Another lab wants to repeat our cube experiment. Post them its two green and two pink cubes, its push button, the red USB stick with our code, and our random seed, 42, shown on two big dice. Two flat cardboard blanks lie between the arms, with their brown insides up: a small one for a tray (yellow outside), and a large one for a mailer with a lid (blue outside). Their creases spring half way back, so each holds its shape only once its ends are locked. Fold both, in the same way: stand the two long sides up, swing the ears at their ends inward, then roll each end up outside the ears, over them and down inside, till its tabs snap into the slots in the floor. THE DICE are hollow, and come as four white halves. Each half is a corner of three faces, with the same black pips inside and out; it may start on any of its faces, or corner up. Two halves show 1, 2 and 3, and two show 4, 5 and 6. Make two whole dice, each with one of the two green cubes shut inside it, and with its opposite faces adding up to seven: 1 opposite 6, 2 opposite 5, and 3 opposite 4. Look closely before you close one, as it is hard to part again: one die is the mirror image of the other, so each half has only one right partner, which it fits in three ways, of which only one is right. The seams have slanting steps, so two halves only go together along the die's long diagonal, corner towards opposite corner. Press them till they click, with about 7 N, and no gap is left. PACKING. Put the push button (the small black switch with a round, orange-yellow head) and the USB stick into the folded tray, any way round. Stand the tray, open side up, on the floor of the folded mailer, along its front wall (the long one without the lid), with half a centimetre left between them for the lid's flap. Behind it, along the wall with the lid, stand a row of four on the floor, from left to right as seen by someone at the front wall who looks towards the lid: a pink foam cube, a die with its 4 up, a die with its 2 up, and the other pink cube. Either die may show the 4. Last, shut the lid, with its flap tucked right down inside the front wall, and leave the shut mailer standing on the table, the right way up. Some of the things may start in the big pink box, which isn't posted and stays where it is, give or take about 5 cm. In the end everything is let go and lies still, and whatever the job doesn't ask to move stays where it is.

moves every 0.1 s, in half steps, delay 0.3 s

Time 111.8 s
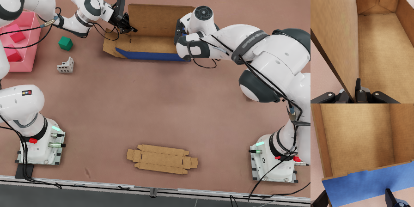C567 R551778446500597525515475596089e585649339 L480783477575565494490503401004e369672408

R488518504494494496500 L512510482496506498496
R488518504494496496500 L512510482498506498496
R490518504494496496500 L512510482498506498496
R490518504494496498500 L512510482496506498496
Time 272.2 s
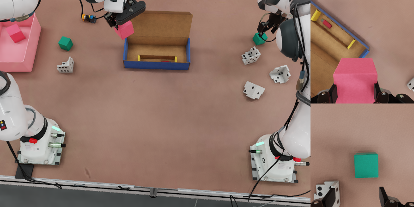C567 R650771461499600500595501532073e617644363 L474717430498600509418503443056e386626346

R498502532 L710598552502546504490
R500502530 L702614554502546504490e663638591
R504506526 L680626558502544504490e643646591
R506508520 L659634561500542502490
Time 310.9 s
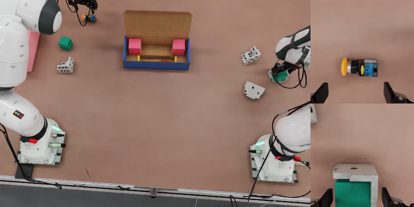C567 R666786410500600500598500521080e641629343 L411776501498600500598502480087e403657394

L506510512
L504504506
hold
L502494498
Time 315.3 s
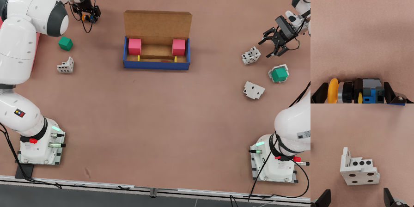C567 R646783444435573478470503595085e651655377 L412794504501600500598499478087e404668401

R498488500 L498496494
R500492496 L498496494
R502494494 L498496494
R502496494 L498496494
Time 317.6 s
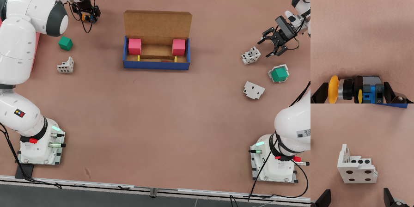C567 R645785445434571476466500594085e653658379 L411793504501600499598499478080e404667400

R480520496e508502500 L502504500500500500460
R484516500e510502498 L502502502500500500460
R486514500
R490512498
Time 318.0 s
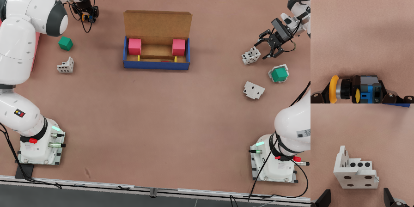C567 R642788444434571476465500594085e652658379 L411793503500600499598499478070e404667400

R492514496
R490516494
R490514496
R494512498e514504500
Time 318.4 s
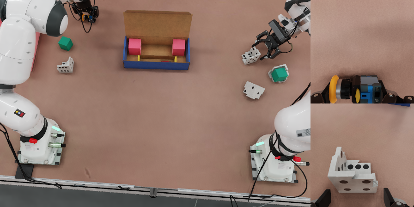C567 R639790444434571476466500594085e653659379 L411793503500600499598499478070e404667400

R498508500e514504500
R500506502
R502504500
R502504500
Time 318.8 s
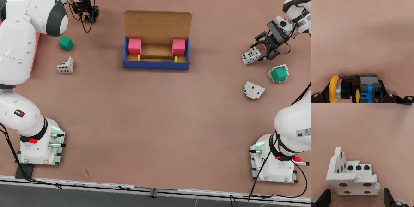C567 R638791443434571476465500594085e653659379 L411793503500600499598499478070e404667400

R500504500
R500504500
R500504500
R500504500
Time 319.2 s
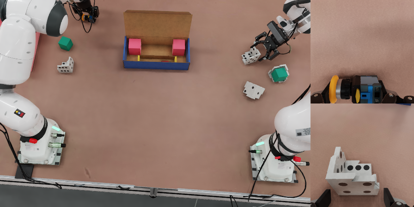C567 R638791443434571476466500594085e655659378 L411793504501600499598499478070e404667400

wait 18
R500500502500502500460 L500464492
R500500502500502500460 L502428484
R500500502500502500460 L516380450500496500490
R500500502500500500460 L527340416
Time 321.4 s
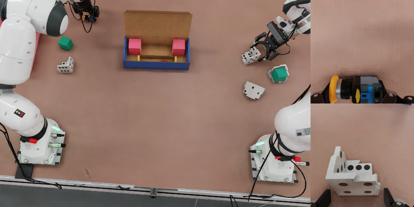C567 R638792443434571476466500594084e655659379 L412793504501600499598499478070e404667400

R500500502500500500460 L551324376500494502490
R500500502500500500460e516502496 L565328341500494502490
Re518502496 L583354321500494502490
L592378313498496502490
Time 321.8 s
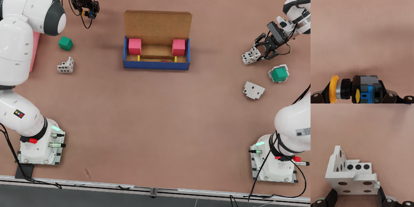C567 R638792443434571476466500594067e655659378 L414781502501600500598499480070e404660395

L600404313498496502490
L606420319498496502490
L611436327500496502490
L615444333500496502490
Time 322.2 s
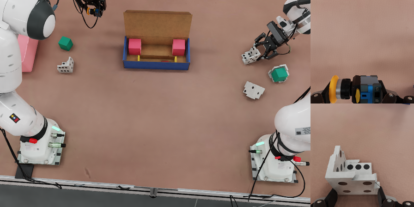C567 R638792444433571477467499594067e657659378 L430761483501600500599499485070e404643378

Re514500496 L621458339502496500490
Re516500496 L627466345502496500490
L631478353502496500490
L633488363
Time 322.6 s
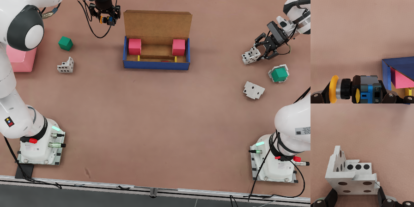C567 R638792443434571477466500594067e657659378 L450752462500600499599500489070e403635365

L637506377502496502490
L641520389
L635546427504496502490
L632572461506496502490e580550521
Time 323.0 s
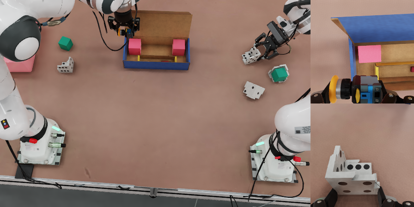C567 R639792444434571476466500594067e659659377 L473751441501600498600499492070e405633358

Re516500494 L602588503506496502490e582560537
Re518500494 L576594531
L542564538
L522530530
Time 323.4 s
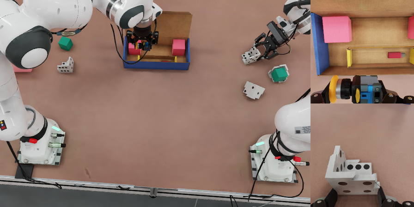C567 R638792444434571476466500594067e659659377 L493757428500600498600500495070e413637357

R500500496 L516500512
R496500496 L512482500
R496500496 L510478492
R498500498 L508480490
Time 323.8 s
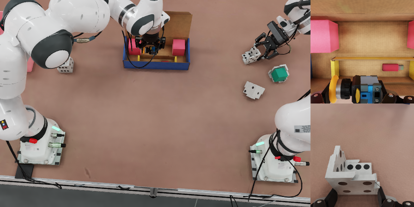C567 R639792444434571477467500594067e661659377 L499770433498600499600502497070e422645363

R500500498 L504484488
L500486490
L494490494
L490494496
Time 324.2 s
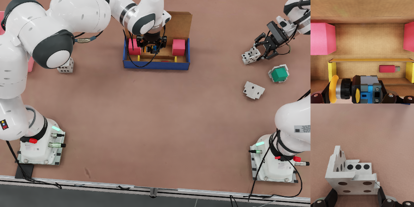C567 R638792444433571476466500594067e661659377 L500769433499600500600501496070e423646363

L488500496
L490502496
L494502496
hold
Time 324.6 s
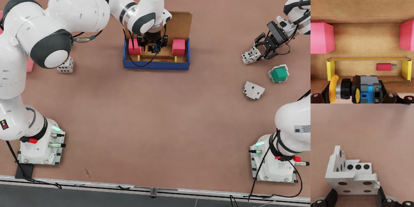C567 R638792444434571476466500594067e661659377 L501767433500600500600500496070e422645363

hold
hold
hold
hold
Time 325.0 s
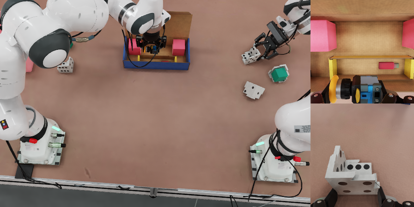C567 R638792444434571476466500594067e661659377 L500767432500600499600500496070e421644362

R500466492494504494490 L498528504
R500434484488508490490 L496556506
R502408464472520474490 L496582508
R500388448458530462490 L498602510
R499384430450536452490 L504598512
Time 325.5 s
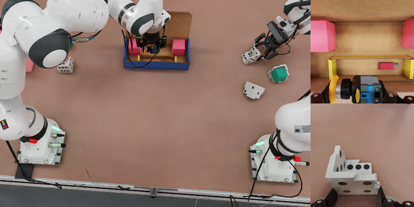C567 R639791443434571476467502594067e661658376 L500768432500600500600500496070e421645363

R499386420446538448490 L508586510
R503396414448542446490 L510570508
R509406410450544444490 L512560508
R515416406454544442490 L512556506
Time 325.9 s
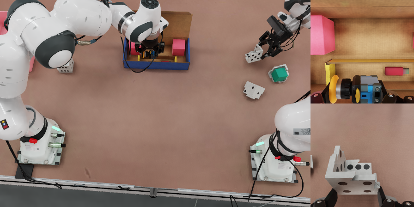C567 R640782438443576471481523596067e656650371 L498777432500600501600500496070e424647364

R519420404456546442490 L514556506
R521426402457546440490 L514546506
R523430402459546438490 L514534508
R525436400463546436490 L514524508
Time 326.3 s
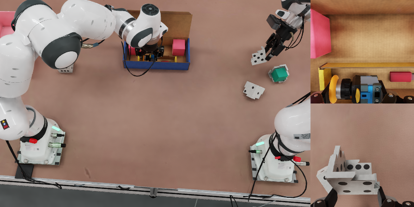C567 R642769424462583458517551585067e647639360 L498786432499600501600501496070e427651366

R527442400467546436490 L514518510
R531452400471546434490 L514516510
R537460400473546434490 L514516510
R543480410475546432490 L514516508
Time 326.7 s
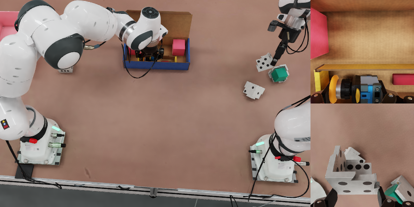C567 R647761410480583448554554565067e643633351 L497789431499600502600502496070e428652367

R549496420477546430490 L512514508
R544520464481544428490 L508510504
R536538506483542428490 L504504502
R526550540488532444490
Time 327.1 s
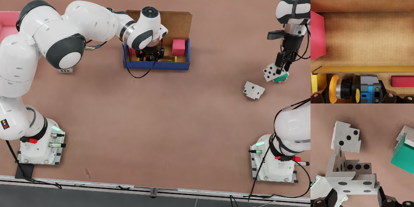C567 R654759395497579439583536542067e641630345 L498790432500600500600500496070e429653367

R520562558488522460490 L498494498
R523566562490514478490 L496496496
R527564560492508488490 L496496496
R524542548494504494490 L496496496
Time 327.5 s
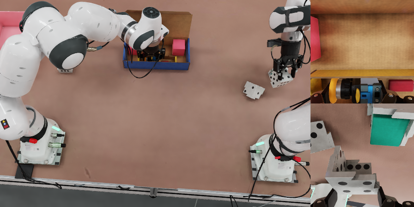C567 R658764391510574434597507523067e640632349 L500792433500600500600500496070e430655368

R518520536496504496490 L496496496
R510502528 L496496496
R506492524 L498496498
R504488522 L498496498
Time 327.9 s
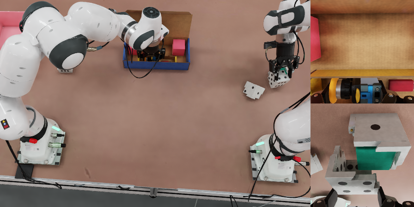C567 R661774396513571431598501519067e640638360 L500792433500600500600500496070e430655368

R504488520 L498496498
R502490516 L498496498
R500494508 L498496498
R496500504 L498496498
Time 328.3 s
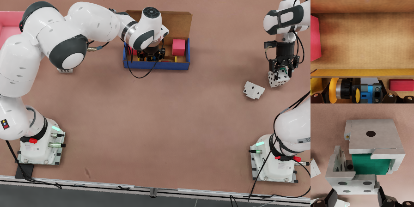C567 R662774398513572431598500518067e640640362 L500792433500600500600500496070e430655368

R496504500 L498496498
R496504498 L498496498
R496502498 L498496498
R494500498
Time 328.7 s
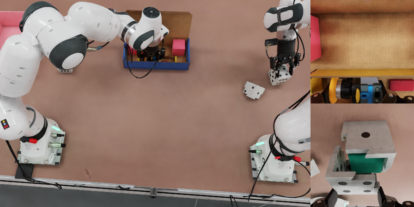C567 R663773400514571431598499518067e640640363 L500792433500600500600500496070e430655368

R494498498
R496498500
R498498500 L496502498
R498496500 L496502498
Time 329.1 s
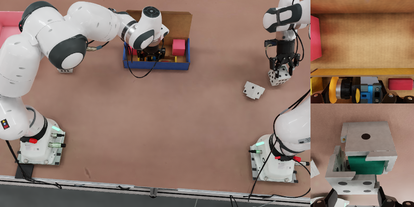C567 R662774400513570430598499518067e640641364 L500791433500600500600500496070e429655368

R500498498
hold
hold
hold
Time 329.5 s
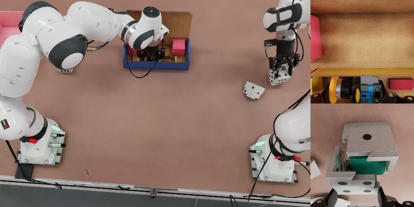C567 R662774400513570430598500517067e640641364 L499791432500600500600500496070e429655368

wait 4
R504502504
R508504508500498502490
R510506510
R512510514
R512514518
R512514518
R512518518
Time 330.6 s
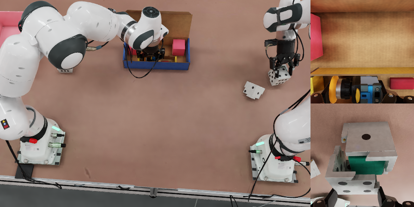C567 R662774400512571430598500518067e640641364 L499791432500600500600500496070e429654368

R514522520
R512524518
R510522516
R508520514
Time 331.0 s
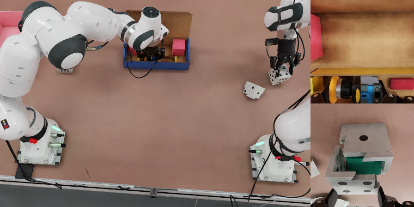C567 R663773401512571431598500517067e640641364 L499791432500600500600500496070e429654368

R508518512
R508516512
R508516512
R506516510
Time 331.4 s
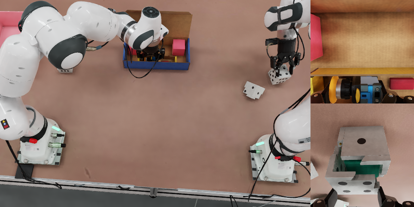C567 R664774401512571431598500517067e640642365 L499791432500600500600500496070e429654368

R506514508
R502508504
R500502502
R500498502
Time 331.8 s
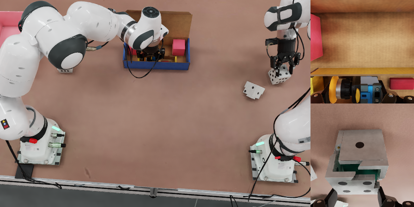C567 R664775402512571430598501518067e640643366 L499791432500600500600500496070e429654368

hold
hold
hold
R498498498
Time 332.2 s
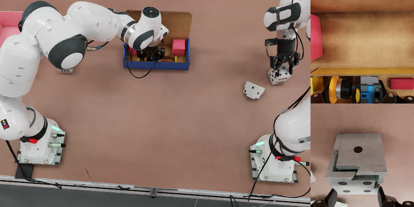C567 R665777403512570430598501518067e640644368 L499791432500600500600500496070e429654368

R498498498
R498496498
R498496496
R500496496
R500496496
R500496496
R500496496
R500496496
R500496496
R500496496
R500498496
R502498496
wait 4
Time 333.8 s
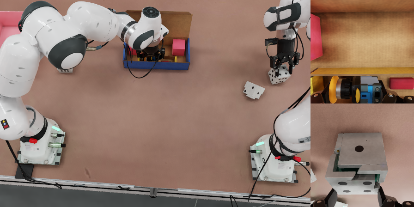C567 R664776403512571430598501518068e640644367 L499791432500600500600500496070e429654368

hold
R502504504
R502506506
R502504506
R502504506
R502504504
R502504504
R502504504
R502504504
R500504504
R500504504
R500504504
R500504504
R502504504
R502504504
R502504504
R502504504
R502504504
R500502504
R500502502
hold
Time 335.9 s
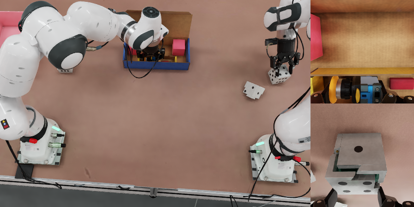C567 R665776403512571431598501518068e640644367 L499791432500600500600500496070e429654368

hold
hold
R502502502
R504506504
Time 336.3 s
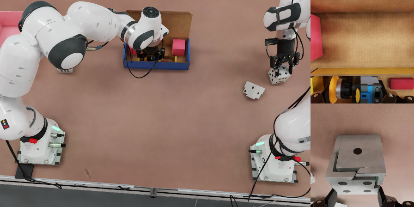C567 R665777404513571430598501518068e640644368 L499791432500600500600500496070e429654368

R506510506
R508512508498500502490
R508518508
R508524508
R506528506
R504528502
R502526500
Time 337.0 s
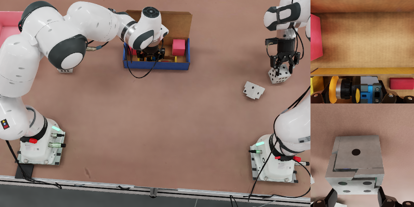C567 R666777405512570430598500518068e641645369 L499791432500600500600500496070e429654368

R502526500
R502526500
R502526500
R502526500
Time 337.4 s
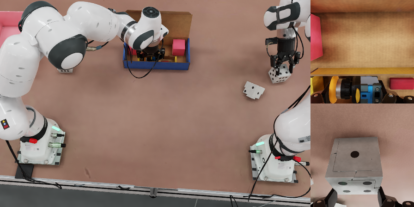C567 R666778405513570430598500518068e641646369 L499791432500600500600500496070e429654368

R502526500
R502526500
R502526500
R502526500 L502500502500498500514
R502526500 L502500502500498500512
R502526500 L502500502500498500512
R502526500 L502500500500500500509
R502526500
R502526500
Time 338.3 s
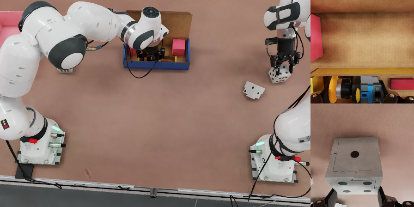C567 R666778405513570430598500518068e641646369 L499791432500600500600500496078e429655368

R502526500
R502526500
R502526500
R502526500
R502526500
R500526500
R500526500
R502526500
R502526500
R502526500
R500526500
R500526500
R500526500
R494490502504494508490 L500472500
R488454504506488512490 L500444500
R448424516516470528490 L498418500
R410394527526452542490 L492398496
